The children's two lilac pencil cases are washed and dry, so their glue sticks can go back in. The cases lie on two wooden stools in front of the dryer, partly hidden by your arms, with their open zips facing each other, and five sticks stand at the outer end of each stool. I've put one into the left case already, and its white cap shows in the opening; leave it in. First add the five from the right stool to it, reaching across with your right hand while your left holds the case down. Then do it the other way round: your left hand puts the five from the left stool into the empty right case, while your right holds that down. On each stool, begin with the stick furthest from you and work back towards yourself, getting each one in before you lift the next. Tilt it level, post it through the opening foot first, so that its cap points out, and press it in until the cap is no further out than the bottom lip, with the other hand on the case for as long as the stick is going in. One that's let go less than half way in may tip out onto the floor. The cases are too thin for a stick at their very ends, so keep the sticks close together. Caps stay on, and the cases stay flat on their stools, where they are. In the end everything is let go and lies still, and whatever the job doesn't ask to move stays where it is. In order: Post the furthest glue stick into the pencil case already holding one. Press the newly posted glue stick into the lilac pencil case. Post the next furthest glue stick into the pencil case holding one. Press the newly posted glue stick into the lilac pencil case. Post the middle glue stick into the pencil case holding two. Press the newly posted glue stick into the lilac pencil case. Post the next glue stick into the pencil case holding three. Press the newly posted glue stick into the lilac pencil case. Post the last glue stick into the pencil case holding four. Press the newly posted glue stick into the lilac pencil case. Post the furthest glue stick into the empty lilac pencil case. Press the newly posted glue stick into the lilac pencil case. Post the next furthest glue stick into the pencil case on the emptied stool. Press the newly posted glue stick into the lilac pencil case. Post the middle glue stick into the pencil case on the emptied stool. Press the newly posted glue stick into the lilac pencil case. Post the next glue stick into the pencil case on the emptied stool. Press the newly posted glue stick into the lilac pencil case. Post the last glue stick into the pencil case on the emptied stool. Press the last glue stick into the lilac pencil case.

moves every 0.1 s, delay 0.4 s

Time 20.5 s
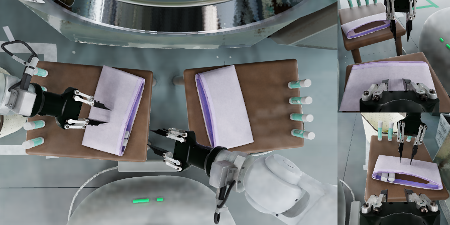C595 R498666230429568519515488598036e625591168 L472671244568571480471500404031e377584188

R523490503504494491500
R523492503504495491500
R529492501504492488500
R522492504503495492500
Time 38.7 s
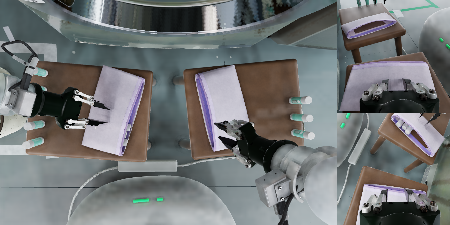C595 R539653236469593519463470588036e632567167 L472671244568571480471500404031e377584188

R523499500503494491500
R532499501504491487500
R522499500503495492500
R522500500503495492500
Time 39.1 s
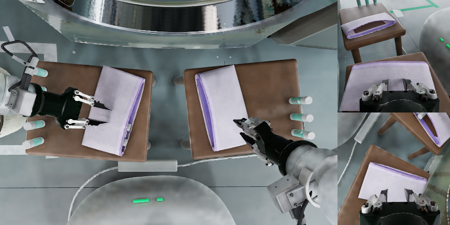C595 R548651238479595522451471582036e633565165 L472671244568571480471500404031e377584188

R532499503504491487500
R523500500502494491500
R522501500503495492500
R531502503505491488500
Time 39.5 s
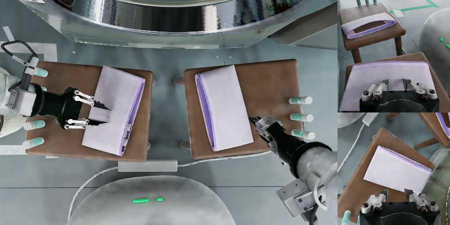C595 R558650240491596527440473575036e634563162 L472671244568571480471500404031e377584188

R523502500502494492500
R523504500502495491500
R532504505504492487500
R522505500502495492500
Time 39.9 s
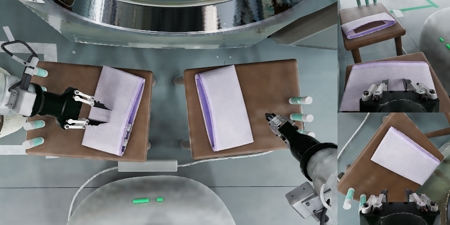C595 R569650242502594533428478566036e635562159 L472671244568571480471500404031e377584188

R519506500502495493500
R522507503503493491500
R522509501502495491500
R514506499501497495500
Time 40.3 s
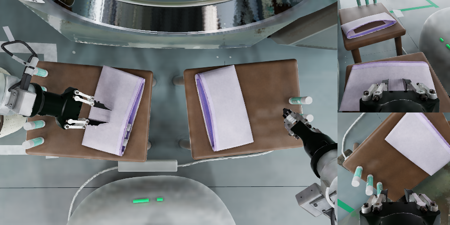C595 R578650245511592539420485558036e636561156 L472671244568571480471500404031e377584188

R510506500500497496500
R512507501501497495500
R511508501501497495500
R508508499501498496500
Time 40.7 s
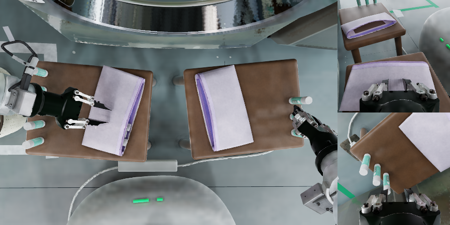C595 R586652247518588544414492551036e636561153 L472671244568571480471500404031e377584188

R508507500501498497500
R507506499500498497500
R509505499500499497500
R508506500500498497500
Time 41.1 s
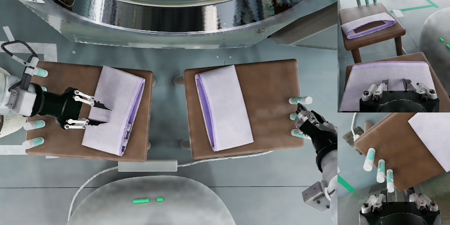C595 R589653248521586547412496547036e636561153 L472671244568571480471500404031e377584188

R506505499
R504503498
R502502498
R502502498
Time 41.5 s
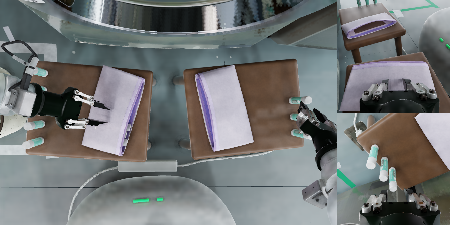C595 R592655249523584549411498545036e636562153 L472671244568571480471500404031e377584188

R502502498
R501501499
hold
hold
R502506502
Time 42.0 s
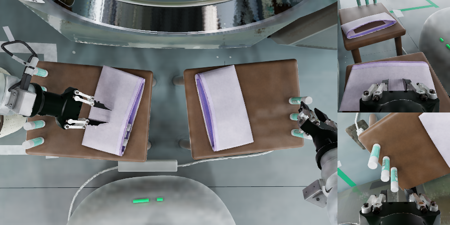C595 R593656249523584549410500543036e636562152 L472671244568571480471500404031e377584188

R503510505
R503510505
R501508505
R501507504
R500507504
R501506504
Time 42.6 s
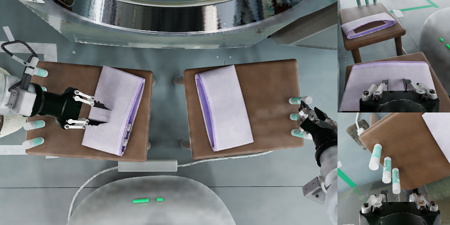C595 R594658250524584549410500544036e636562153 L472671244568571480471500404031e377584188

R500506504
R500504504
R499502502
hold
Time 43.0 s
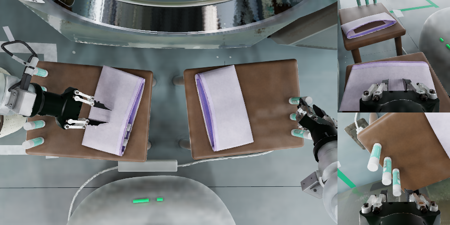C595 R595662252524584549410500544036e636563155 L472671244568571480471500404031e377584188

hold
hold
hold
hold
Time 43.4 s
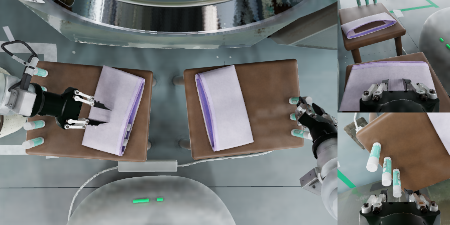C595 R596663252524584549410500544036e636563156 L472671244568571480471500404031e377584188

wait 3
R500500500500500500464
R500500500500500500464
R500500500500500500476
R500500500500500500483
R500500500500500500483
R500500500500500500483
R495485499499503504490
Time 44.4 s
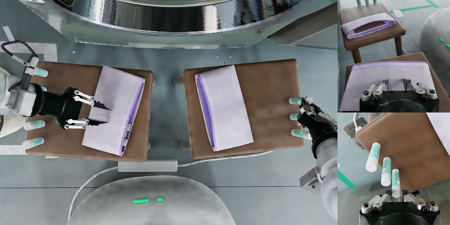C595 R595663253524584549410500544018e636563156 L472671244568571480471500404031e377584188

R491469499497507509490
R486463501496509512490
R483467500496510513490
R477475497496510514490
R474479496496510514490
R471485495496510513490
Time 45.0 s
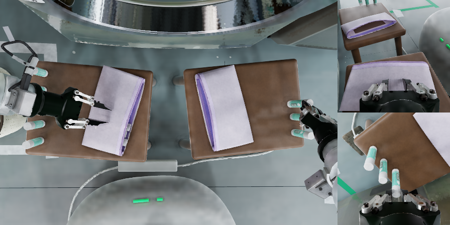C595 R592657251519588543413495550018e636562155 L472671244568571480471500404031e377584188

R469489496496510513490
R467494494495509514490
R467495495495509514490
R468498495495510514490
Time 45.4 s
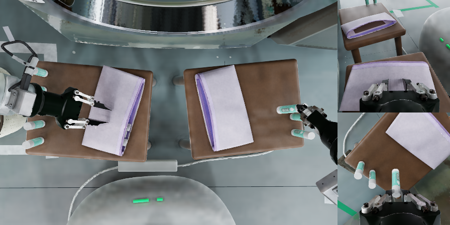C595 R582648248507594534424483563018e636561155 L472671244568571480471500404031e377584188

R468501495495510514490
R468504494495510514490
R468505494495510514490
R468506494494510514490
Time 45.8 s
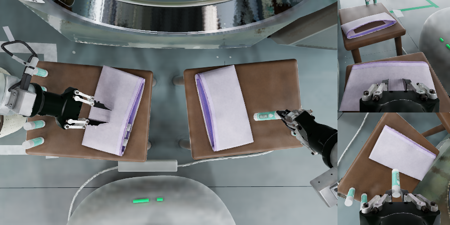C595 R569647244491596526439475575018e635561158 L472671244568571480471500404031e377584188

R469506495494510514490
R469508496495510515490
R469509496495510515490
R470511495494510514490
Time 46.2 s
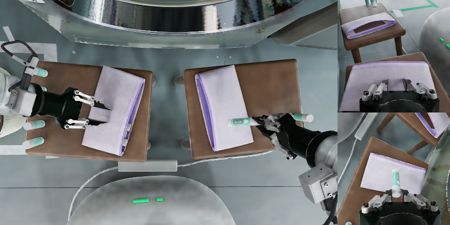C595 R555649241475595520457471585018e635563160 L472671244568571480471500404031e377584188

R470511496494509514490
R470513497494509514490
R470513497494510514490
R470514497494510514490e497518501
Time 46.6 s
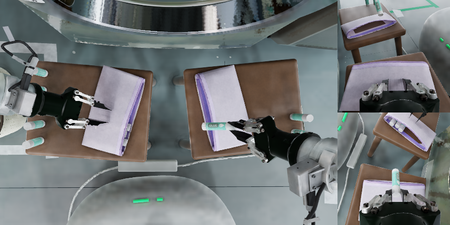C595 R541653238458589517477471593018e634566161 L472671244568571480471500404031e377584188

R471515498495510514490e496520501
R471514501495510514490
R471515501494510514490
R483510501497506509490
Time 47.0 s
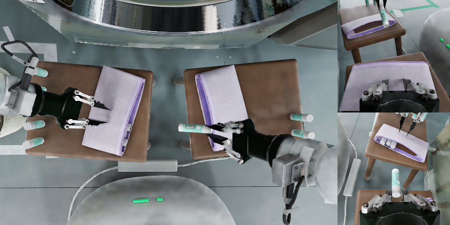C595 R530657236444581516493476597018e633570162 L472671244568571480471500404031e377584188

R486510501497505507490
R484510503496506509490
R483512501496505509490
R491507502498503505490
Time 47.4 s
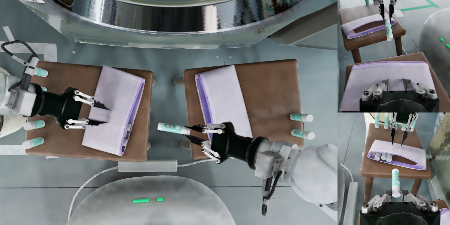C595 R518664235431570519512486598018e631577163 L472671244568571480471500404031e377584188

R493506502499503504490
R492506503499504505490
R492507501498503505490
R494505502498503504490
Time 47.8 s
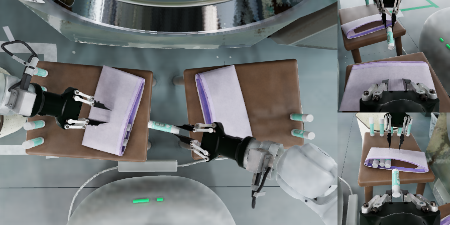C595 R512669235425563521521493598018e629583164 L472671244568571480471500404031e377584188

R495505502498503503490
R495504502499502503490
R494504502499502503490
R495504502499502503490
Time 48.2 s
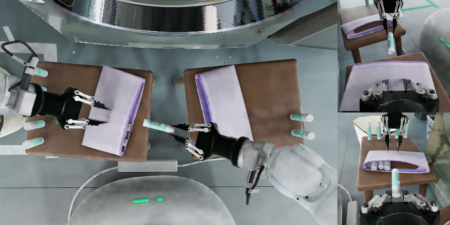C595 R509671236422558523526496597018e628586165 L472671244568571480471500404031e377584188

R497502501
hold
hold
hold
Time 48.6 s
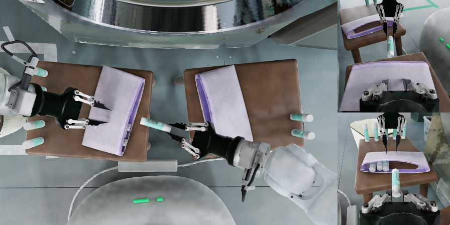C595 R507673236421556524529499596018e627588165 L472671244568571480471500404031e377584188

R486503505
R474506509
R472505507
R477503505
R481502505
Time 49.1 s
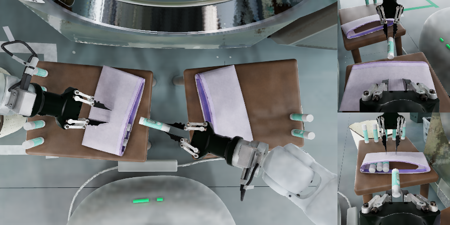C595 R506674237420555525530500596018e626589166 L472671244568571480471500404031e377584188

R482500503
R485500503
R489500502
R491500502
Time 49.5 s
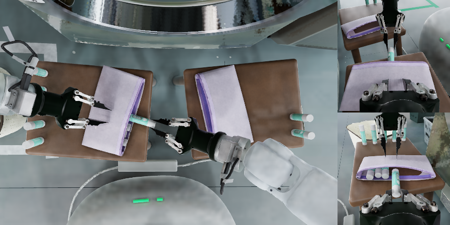C595 R497676239420555525530500595018e622594171 L472671244568571480471500404031e377584188

R493500502
R493500502
R493500502
R493500502
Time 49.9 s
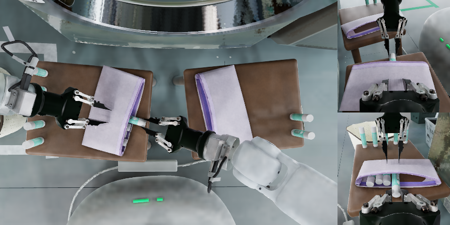C595 R491676240420555525529500596018e619597174 L472671244568571480471500404031e377584188

R496500502
hold
hold
hold
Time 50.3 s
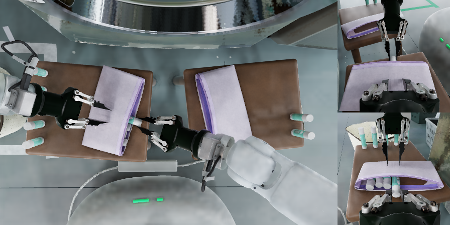C595 R488676240420555525529500596018e617598175 L472671244568571480471500404031e377584188

hold
R504500499499500500514
R508499497499500500508
R510499497500500500506
R509499497
R508499497
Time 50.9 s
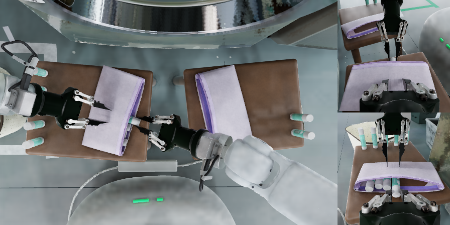C595 R487676241420555525529500596018e617599176 L472671244568571480471500404031e377584188

R508500496
R507499496
R505500497
R502500498
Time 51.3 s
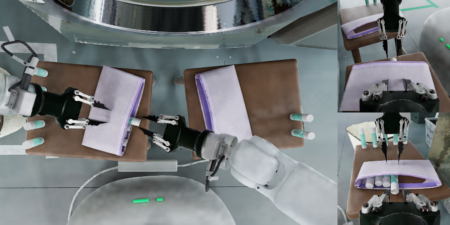C595 R490676240420555525529500596026e618597174 L472671244568571480471500404031e377584188

hold
hold
R499500498500499500483
R498500497500499500483
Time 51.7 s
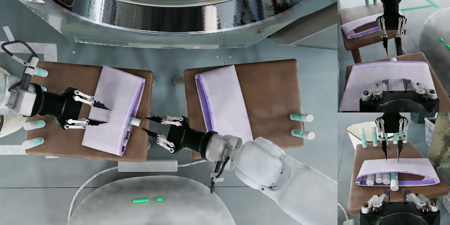C595 R492676240420555525530500596026e620596173 L472671244568571480471500404031e377584188

R494500500500500500489
R490500502
R489499502
R491499503
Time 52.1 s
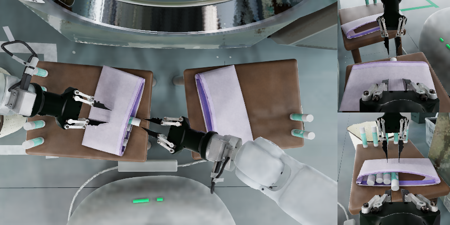C595 R492676239420555524529500596021e620596173 L472671244568571480471500404031e377584188

R493500504
R492500504
R492499504
R494499503
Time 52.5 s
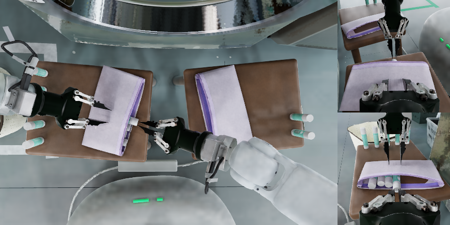C595 R489676239420555524529501596008e618598174 L472671244568571480471500404031e377584188

R497499502
R500499502
hold
hold
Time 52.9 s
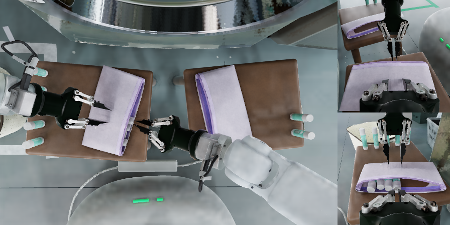C595 R486676240420555524529501596008e617599176 L472671244568571480471500404031e377584188

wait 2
R514490497502497496529
R527480492504494491529
R534477492505492488520
R533480490505490487506
R519489494504494492500
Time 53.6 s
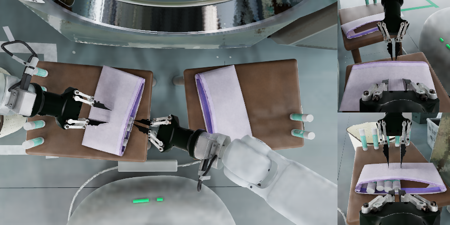C595 R486676240420555524529501596008e616599176 L472671244568571480471500404031e377584188

R520491494504494491500
R528490490504491487500
R520489496503495492500
R520492495503494492500
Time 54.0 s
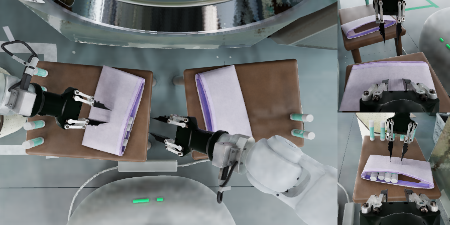C595 R498667239427566520517489598036e623587174 L472671244568571480471500404031e377584188

R528491492505491488500
R521491497504495492500
R521493494503494491500
R529493492504491487500
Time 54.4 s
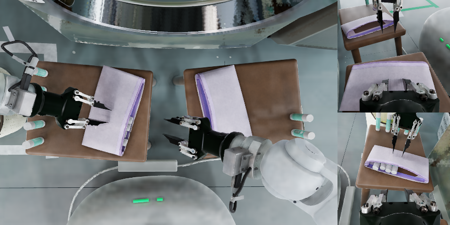C595 R507663237435574517506483598036e626581173 L472671244568571480471500404031e377584188

R520493497504494492500
R521495495503494492500
R530494493504491488500
R521493497503495492500
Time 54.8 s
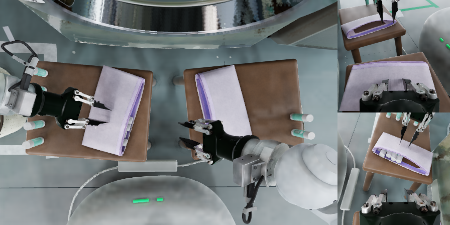C595 R515661235443581516494477597036e628576172 L472671244568571480471500404031e377584188

R521495495503494492500
R530495494505491487500
R521495497503495491500
R520496495503494492500
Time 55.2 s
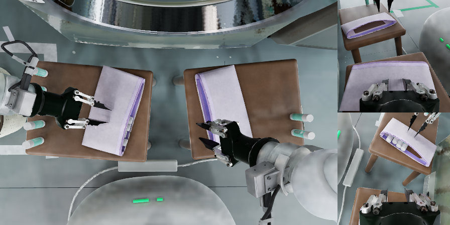C595 R527656235455588517479472594036e631570169 L472671244568571480471500404031e377584188

R531496495504491488500
R522496496503494492500
R521497496503494492500
R531497495504491487500
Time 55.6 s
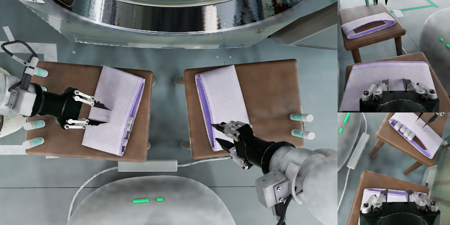C595 R536654235466592518467470589036e632566167 L472671244568571480471500404031e377584188

R521497496503495492500
R521498496503494492500
R531498496504491488500
R522498496503495492500
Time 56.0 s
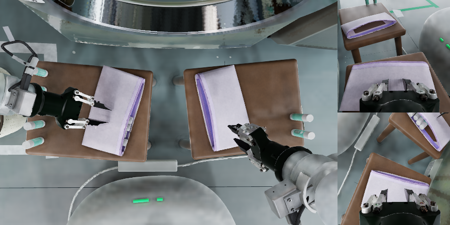C595 R547652234478595521453471583036e634564163 L472671244568571480471500404031e377584188

R522499496503495492500
R531499497504491487500
R522500497502494491500
R521501497503494492500
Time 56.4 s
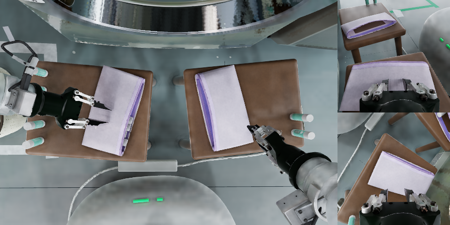C595 R557651234488596525441473576036e635561159 L472671244568571480471500404031e377584188

R532501498505491488500
R522502495502495492500
R522504495502495492500
R531504499504491487500
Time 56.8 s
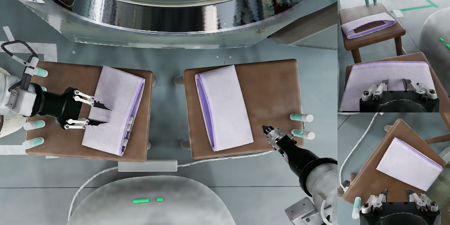C595 R565650234497596529433477570036e636560156 L472671244568571480471500404031e377584188

R522505496502495492500
R517506496502496493500
R521506500503494491500
R521508497502494492500
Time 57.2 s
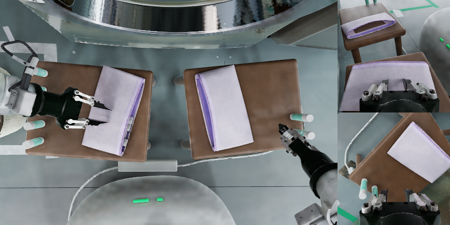C595 R577650236509592537421484559036e637560150 L472671244568571480471500404031e377584188

R513506497501497495500
R510507497500497496500
R510507500501496495500
R510508499501497496500
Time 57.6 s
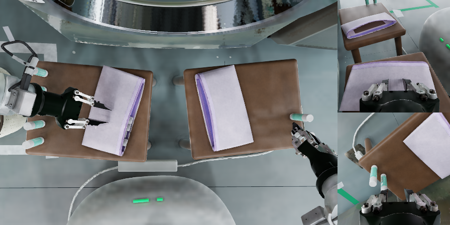C595 R586651237517589543415491552036e637559146 L472671244568571480471500404031e377584188

R508507499501498497500
R508506499501498496500
R508506499500498496500
R507506499500498497500
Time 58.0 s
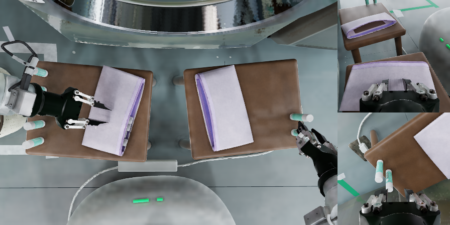C595 R590653237520586546412495547036e638559144 L472671244568571480471500404031e377584188

R507505500501498497500
R504505498
R502503497
R501502498
